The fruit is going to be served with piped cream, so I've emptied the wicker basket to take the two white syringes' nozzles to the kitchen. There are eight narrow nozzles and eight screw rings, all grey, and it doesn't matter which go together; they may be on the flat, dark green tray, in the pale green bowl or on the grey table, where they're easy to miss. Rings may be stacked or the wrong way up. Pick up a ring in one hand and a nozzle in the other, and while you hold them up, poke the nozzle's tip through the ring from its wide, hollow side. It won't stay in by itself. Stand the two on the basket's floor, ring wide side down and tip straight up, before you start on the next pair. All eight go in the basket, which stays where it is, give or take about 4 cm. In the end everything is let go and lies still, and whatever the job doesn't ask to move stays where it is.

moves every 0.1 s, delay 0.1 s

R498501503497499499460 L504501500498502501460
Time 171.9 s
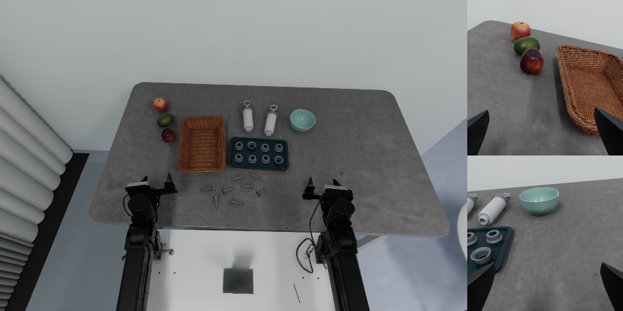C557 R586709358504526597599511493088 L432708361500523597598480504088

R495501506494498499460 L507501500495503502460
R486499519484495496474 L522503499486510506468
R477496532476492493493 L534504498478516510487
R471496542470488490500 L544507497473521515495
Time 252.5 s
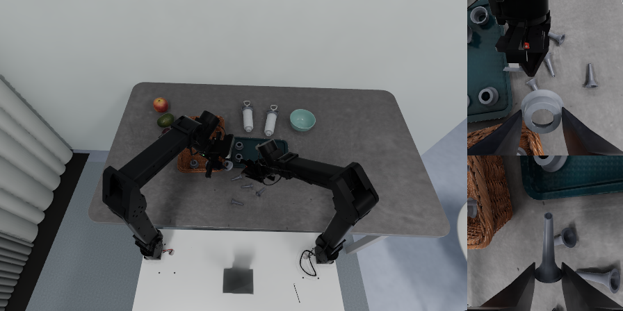C557 R512724370440577522577563493021 L497696366551586502479515404031

R486480500547459503490
R485480499549460502490
R485479498550462502490
R486479497551464501490
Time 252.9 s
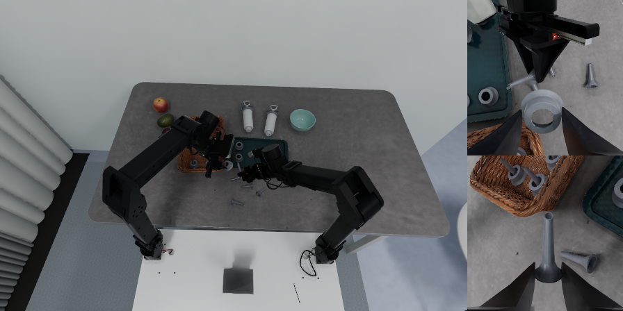C557 R509720369428564526564548560021 L497696366551586502479515404031

R486478497552465502490
R488480497546471502490
R489482498540477502490
R493487499525486502490
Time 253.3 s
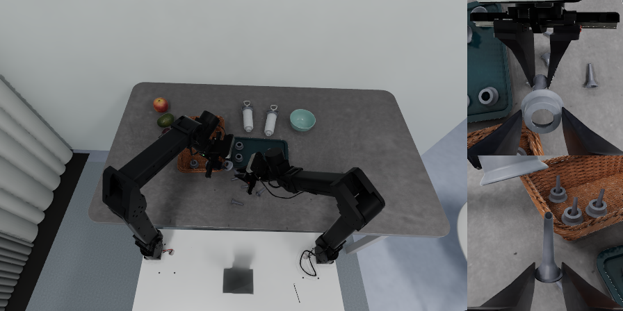C557 R505716368418550527533503594021 L497696366551586502479515404031

R495490499514492502490
R497492499506496502490
R498493499504497502490
R498494499503498502490
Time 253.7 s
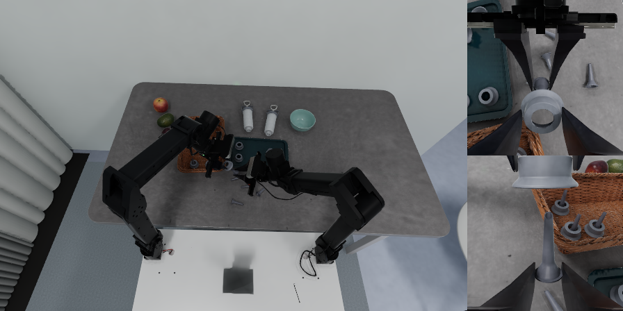C557 R504715368416547527525488596021 L497696366551586502479515404031

R498494499502498503490
R498494500502499502490
R499496500
R500498501
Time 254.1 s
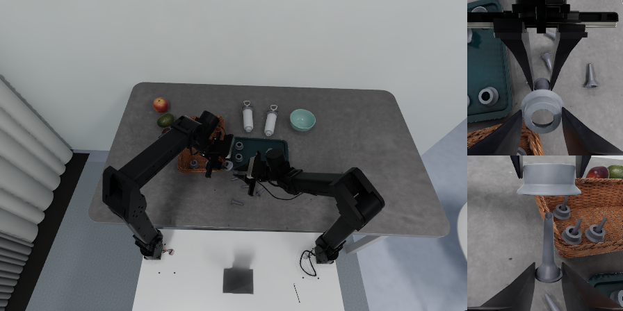C557 R503713367415545527523487596021 L497696366551586502479515404031

hold
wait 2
R499496499
R498493499
R496490498
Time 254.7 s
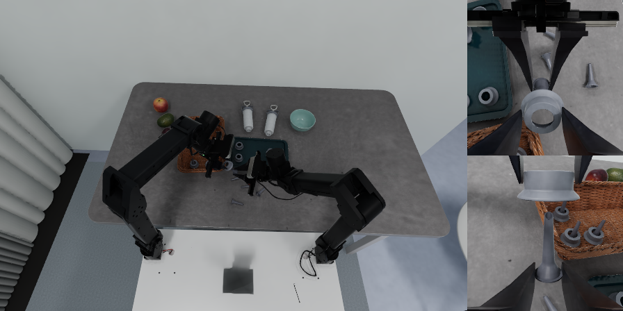C557 R503712367415544527523486596021 L497696366551586502479515404031

R495488499
R493484500
R491482500
R491483500
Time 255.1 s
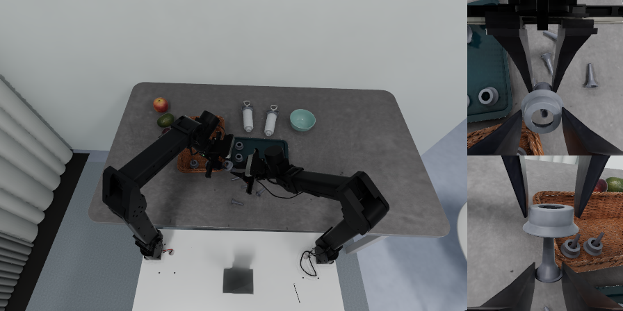C557 R501707367414544527522485596021 L497696366551586502479515404031

R492486500
R496493500
R499498501
hold
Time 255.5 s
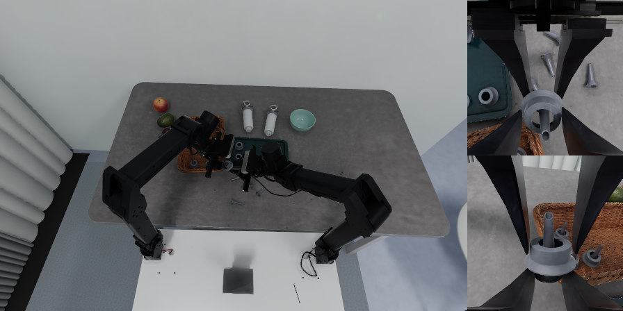C557 R498702366414544526522485596021 L497696366551586502479515404031

hold
hold
hold
hold
hold
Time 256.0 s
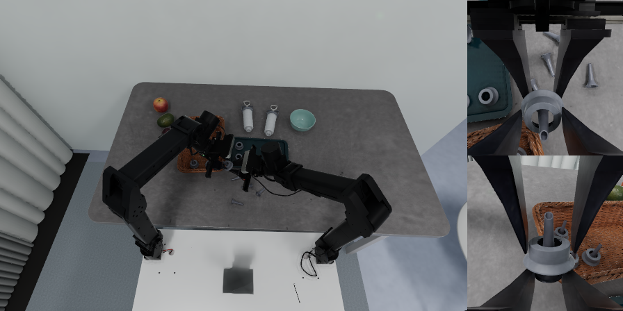C557 R498702366415544527523486596021 L497696366551586502479515404031

hold
hold
L500500500500500501514
L500500500500500500509
L499498500498501494507
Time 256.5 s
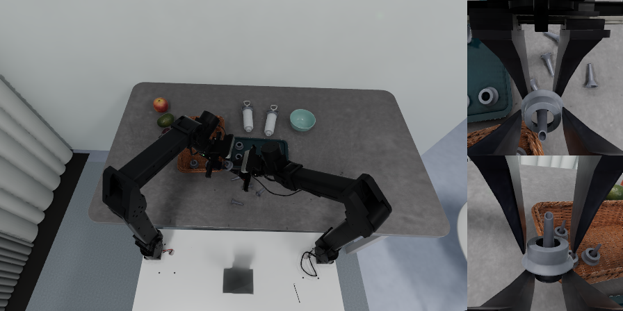C557 R498702367415545527523486596021 L497696366551586502479515404036

L499496500497502488500
L499494499496503480500
L500492498496505475500
L501492499498504478500
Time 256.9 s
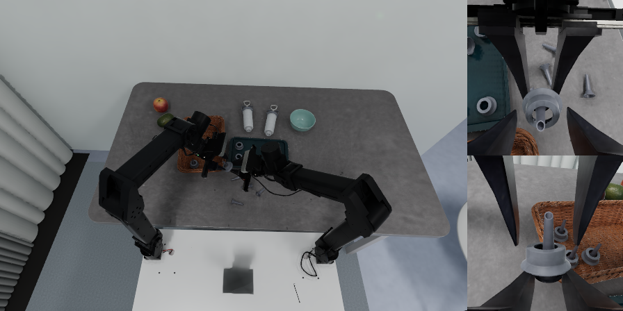C557 R498702367415545527523486596021 L496695365565576497480514403040

L502493499500503484500
L502495499501502491500
L501498500500501496500
hold
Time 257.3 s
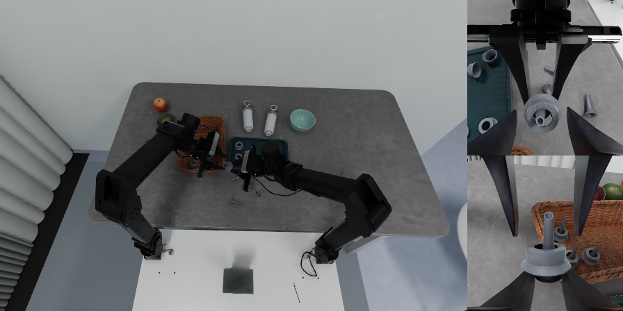C557 R498702367415545527523486596021 L496694365577563494480516403040

hold
hold
L500500500500501500460
L500500500500500500460
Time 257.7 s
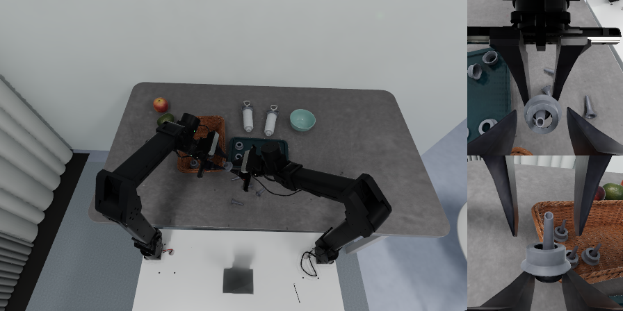C557 R498702367415545527523486596021 L496694365577563494480516403033

L500500500500500500475
L500499500500500500494
L500499500500500500495
L500500500500500500495
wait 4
R500500500500500500515
R500500500500500500515
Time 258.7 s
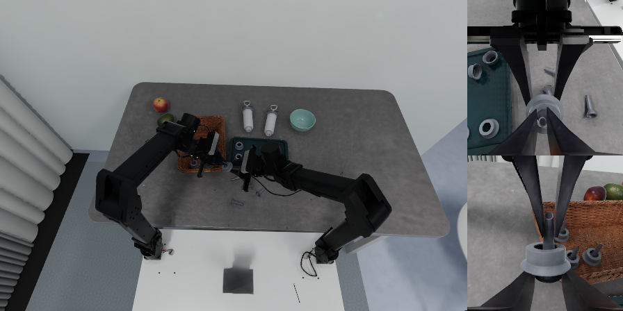C557 R498702366415545527523486596021 L496694365578563494479516403005

R500500500500500500512
hold
hold
hold
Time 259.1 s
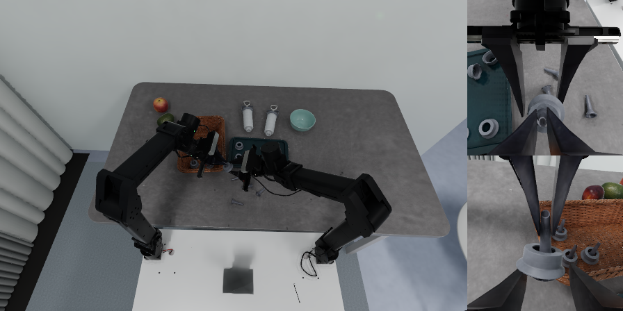C557 R498702367415545528524486596034 L496694365577563494479516403005

hold
L500498500
L499497500
R500499499 L492493507497496503495
L486489515495491506495
R510498498500500499500 L480502536490480512495
R518497498499501498500 L477516551485471517495
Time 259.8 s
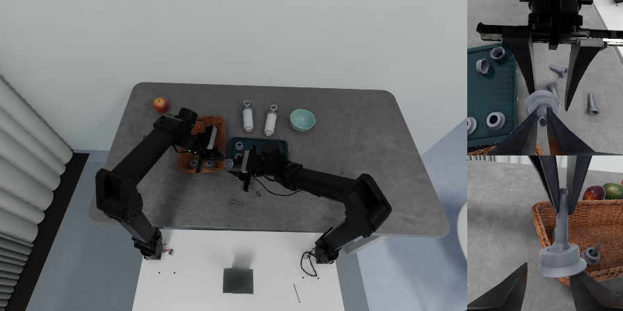C557 R498702366415545527523486596034 L493690370575566497486512402005

R537504505497505489500 L476528563483463519495
R552514514494510480500 L476529565484459519495
R560523525490512469500 L476530567487456517495
R562530532487513462500 L476529568490454515495
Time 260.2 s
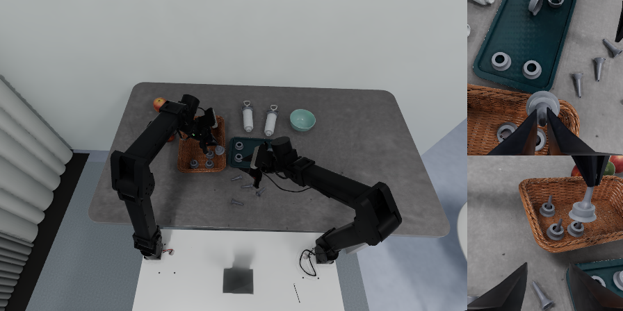C557 R512702371425558532530486595034 L486699393556582512528495404005

R564536533484510458500 L476529569493452512495
R565537531481507457500 L476529570495451511495
R564534528478502459500 L477533562498455509495
R564532526476500460500 L479538554499460507495
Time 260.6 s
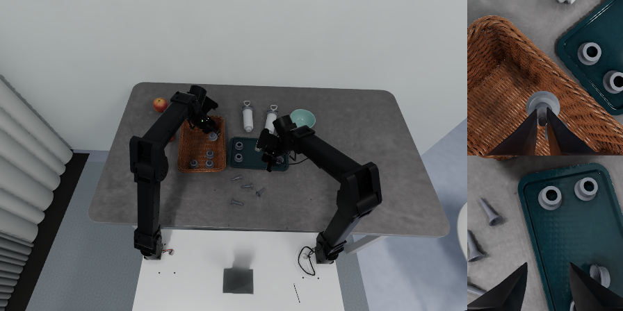C557 R534712387466591524536489593034 L479710418530591529576495435005

R552526516479497469500 L485530535501473505495
R540519508482496477500 L490521520502485503495
R522509500488497487500 L495508510502493501495
R510505494493498493500 L496505506501497501495
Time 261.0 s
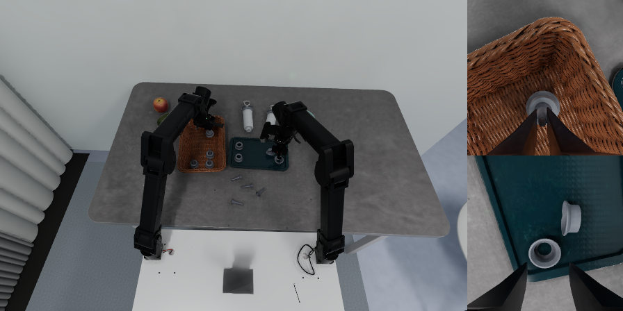C557 R551720396499600503532498595034 L475720428516592535592499460005

R505501492496499497500 L496505503
R503501495498499498500 L496503503
R502501495 L496503503
R502501495 L496503503
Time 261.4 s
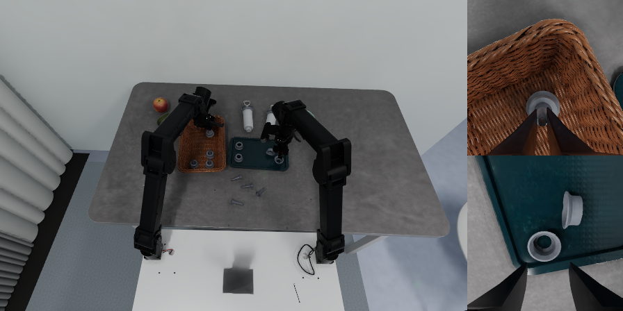C557 R552721395502600500532499595034 L475720429516592535592499461005

R502501496 L497502503
R502501497 L498500503
R501501498 L499500502
hold
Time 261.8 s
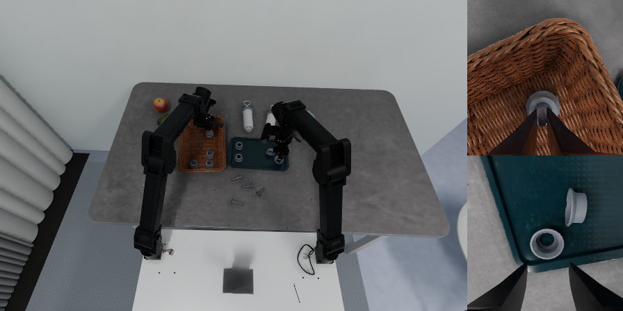C557 R553721394503600499531500595034 L475721429515592536592500462005

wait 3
L500503500
L500506500
L500507499
L500508499
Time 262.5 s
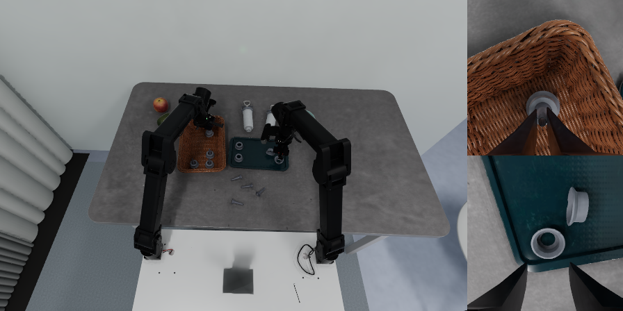C557 R553721394503600499531500595034 L474722430515592536592500462005

L500507500
L500505500
L500507500
L500508500
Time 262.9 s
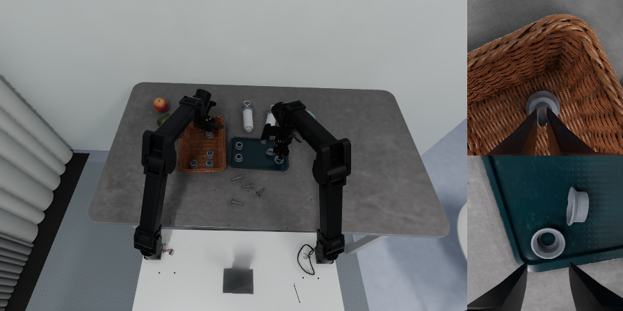C557 R553721394503600499531500595034 L474724429515592536592500462005

L500507500
L500507499
L500507499
L500506500
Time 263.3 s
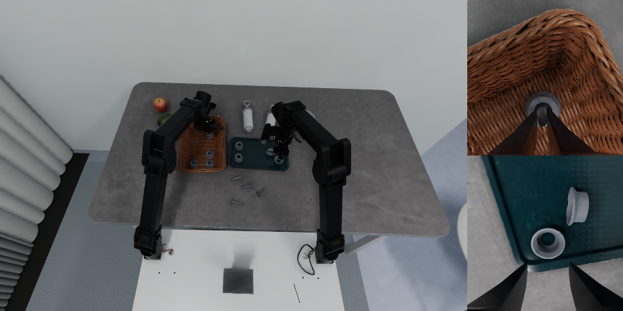C557 R553721394503600499531500595034 L474727429515592536592500462005

L500506500
L500507500
L500507499
L500500500
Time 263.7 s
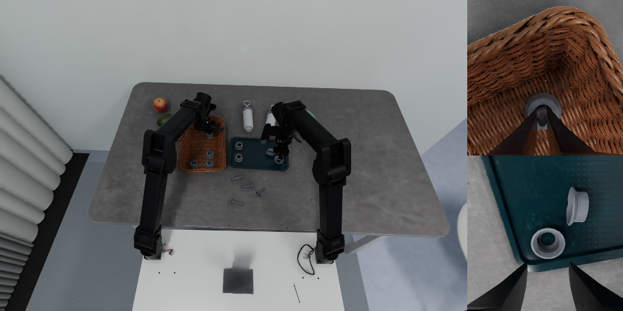C557 R553721394503600499531500595034 L475728430515592537592500462005

L500500500500500500495
hold
hold
hold
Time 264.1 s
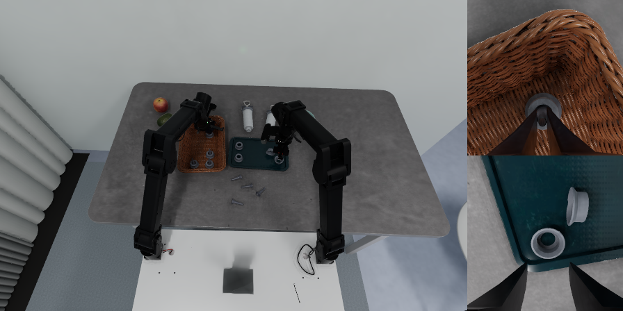C557 R553721394503600499531500595034 L475728430516591537592500462005

hold
L500501499500500500540
L500501499500500500540
L500500500500500500533
L500498501500500500513
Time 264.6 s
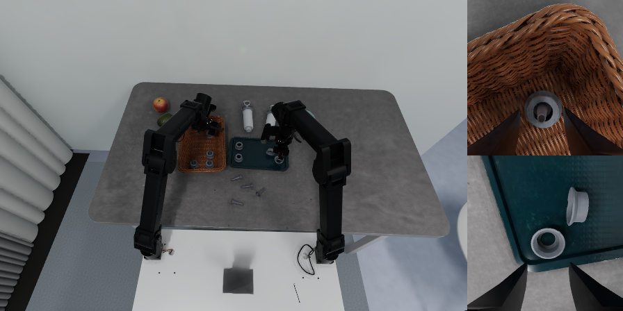C557 R553721394503600499531500595034 L475729430515592537592500462040

L500498501
hold
hold
hold
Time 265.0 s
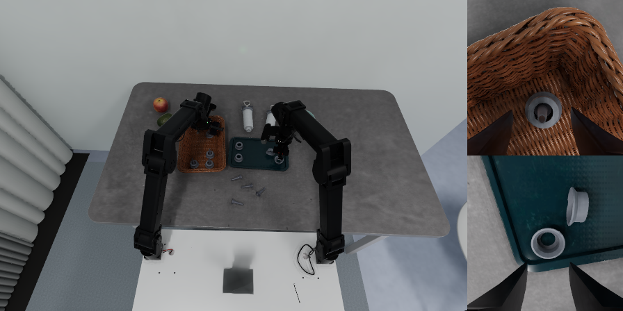C557 R553721394503600499531500595034 L475728430515592537592500462047

L500500500
L500499500
L502488494502503499500
L503478489503505497500
L512465474511515492500
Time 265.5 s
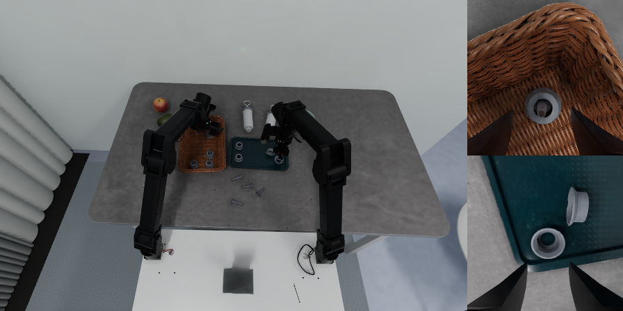C557 R553721394503600499531500595034 L474727428516592537592500461047

L520461460518524487500
L528461451524532485500
L531461449529536484500
L532462447532538485500
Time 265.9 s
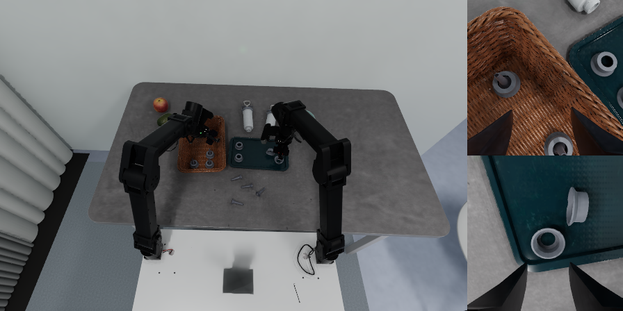C557 R553721394503600499531500595034 L479714411541579546577497437047

L532461446534538486500
L532461444537538487500
L531461442538537487500
L529461441540536487500
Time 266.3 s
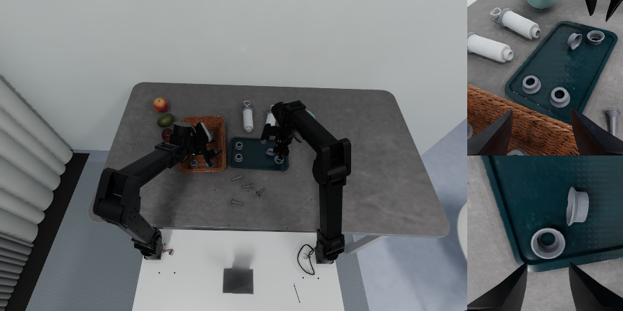C557 R553721394503600499531500595034 L489703389574550544542516411047

L529460440541535488500
L528461438543534488500
L526462436544533488500
L523466440542529489500
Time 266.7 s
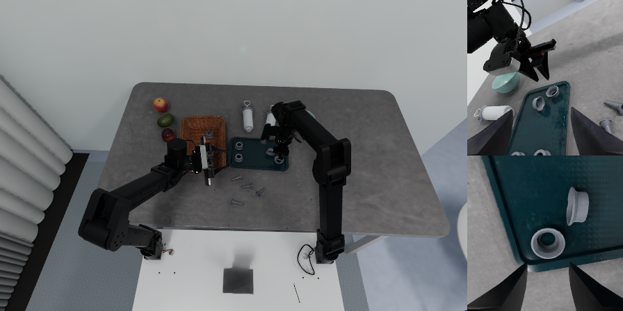C557 R553721394503600499531500595034 L500690367595518523510555417047

L521468444539526489500
L513478461527517492500
L506487476517510495500
L502495489507504498500
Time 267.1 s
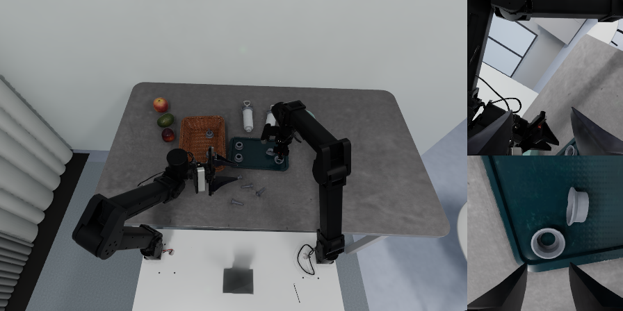C557 R553721394503600499531500595034 L506680349600501499499584446047

L501498494503502499500
L500500496
L499500496
L499500497
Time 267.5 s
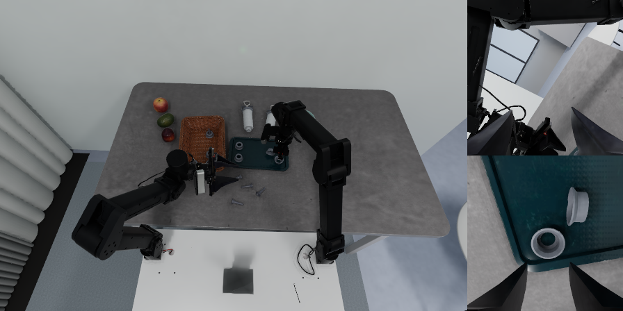C557 R553721394503600499531500595034 L506679348600500497499586449047

L499500497
L500500498
hold
hold
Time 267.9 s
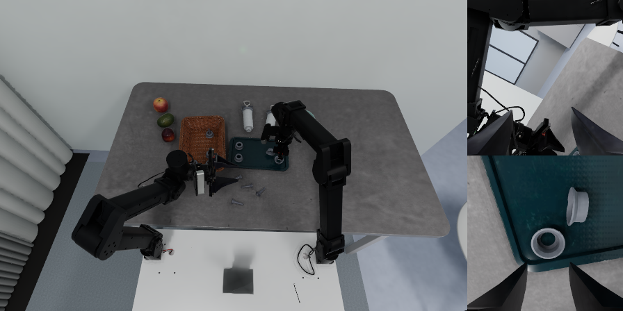C557 R553721394503600499531500595034 L506679347600500497499586449047

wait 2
R500510500500500500518
R500520501500500500518
R500530503500500500511
R500536504
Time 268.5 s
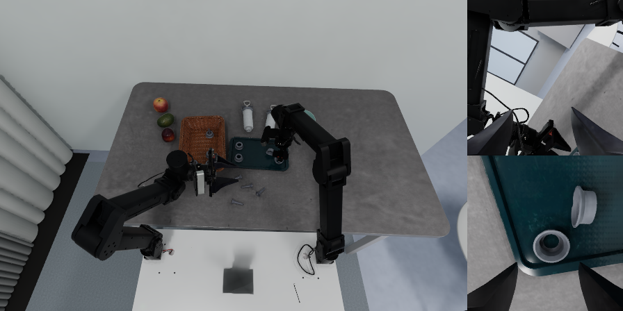C557 R553725394503600498531501595051 L506679347600500497499586449047

R500527503
R500514503
R500505503
R501503502
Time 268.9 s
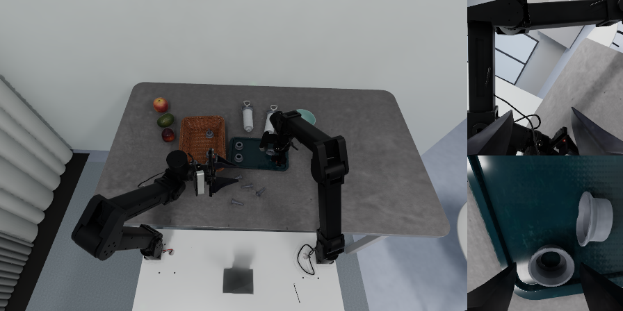C557 R553733394503600498531501595052 L506679347600500497499586449047

R501502502
R501502501
R500502501
R500502501
R501502501
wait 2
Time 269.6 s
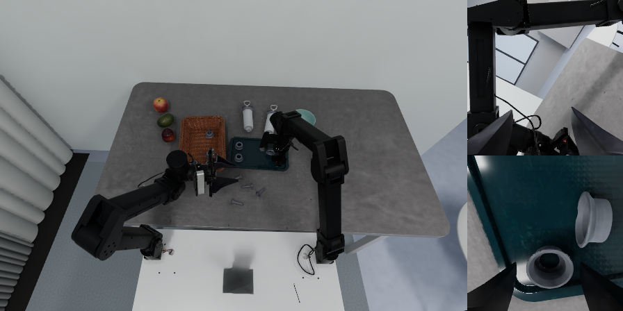C557 R553734394503600498531501595052 L506679347600500497499586449047

hold
hold
R499501500500500500460 L500499500
R500501500500500500460
R500501500500500500461
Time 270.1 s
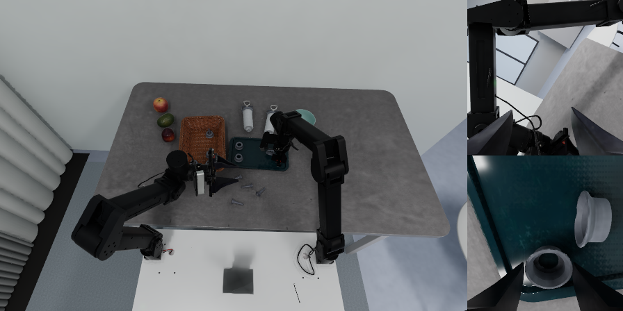C557 R553734394503600498531501595036 L506679347600500497499586450047

R500501500500500500470
R500501500500500500470
R500501500500500500470
R499498499
R499496499
R495482494504505506490
R490469488508510512490
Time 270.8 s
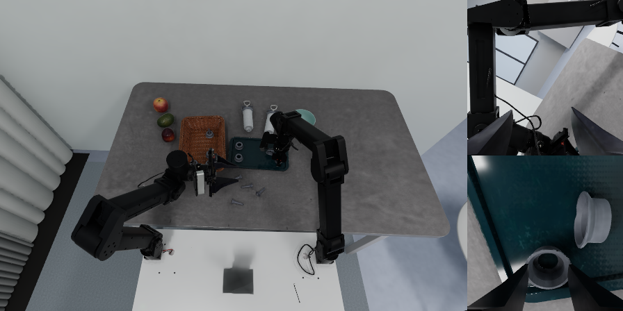C557 R553734394503600498532501595031 L506679347600500497499586449047

R481460481513517524490
R475462476515521533490
R471463475514521539490
R469461477513519541490
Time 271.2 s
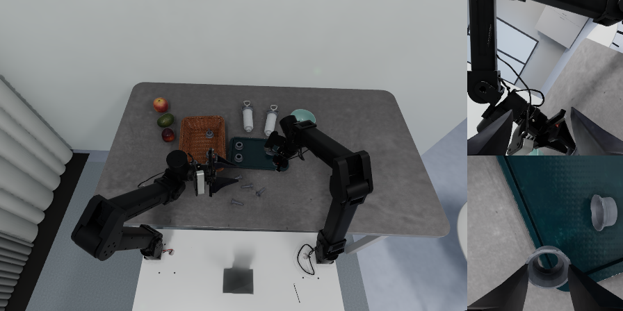C557 R547721384476596515550499586031 L506679347600500497499586449047

R469459476510515542490
R470457475508511542490
R471457474505505542490
R471456473504501541490
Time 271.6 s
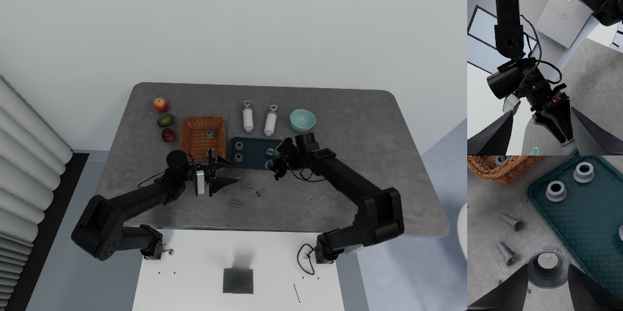C557 R537709372438571533562518577031 L506679347600500497499586449047

R471455471502496539490
R472453471501492537490
R474453469500487534490
R475453467500483531490
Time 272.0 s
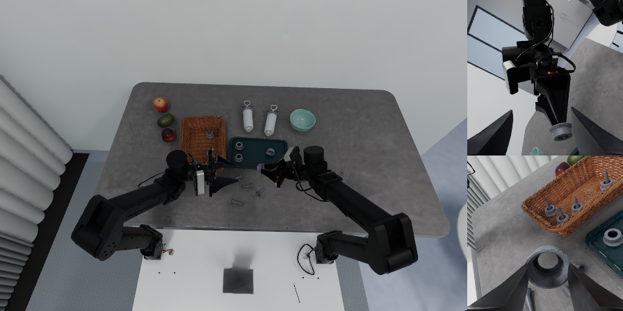C557 R527696361411535530543543579031 L506679347600500497499586449047

R477456468500481525490
R479459469501481521490
R487471479501487513490
R493480487501492508490
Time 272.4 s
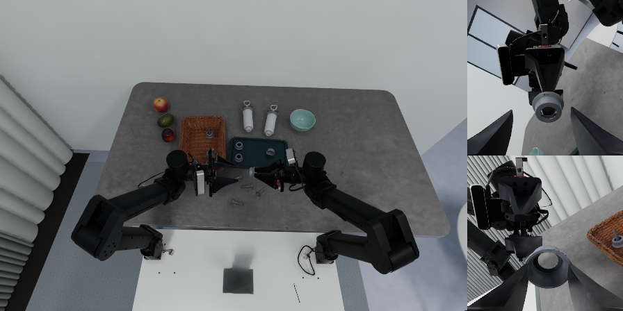C557 R518684350401507508511553584031 L506679347600500497499586449047

R498489495501497504490
R499493497
R500495499
R500496499
